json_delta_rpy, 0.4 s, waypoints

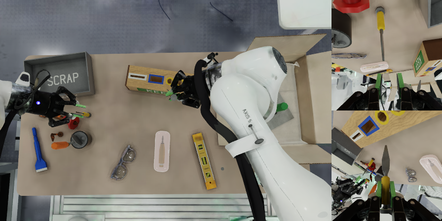R 578 -10 196, -10 70 -71, -72 -54 -43, 16. L 526 310 154, -11 -65 -75, 97 -23 6, 30. Camera 445 -2 904, 11 1 -99, 1 -100 -1

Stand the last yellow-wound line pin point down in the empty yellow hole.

{"right": {"position": {"x": 36.5, "y": 2.5, "z": 0.3}, "rotation": {"roll": -4.1, "pitch": 11.6, "yaw": -6.3}, "grip": 0.00}, "left": {"position": {"x": 1.9, "y": 51.1, "z": -24.9}, "rotation": {"roll": 6.6, "pitch": 1.8, "yaw": 7.5}}}
